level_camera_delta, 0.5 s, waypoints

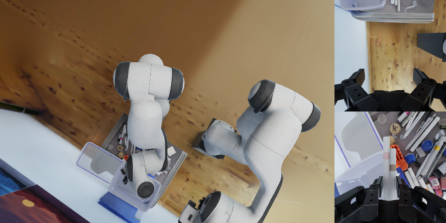R -190 1116 -156, -33 94 8, 81 23 54, 23. L 128 941 -302, -2 100 -4, 52 4 85, 85. Camera 1259, 0 99 16, 100 0 0

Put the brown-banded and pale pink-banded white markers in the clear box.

R513505425492472509477
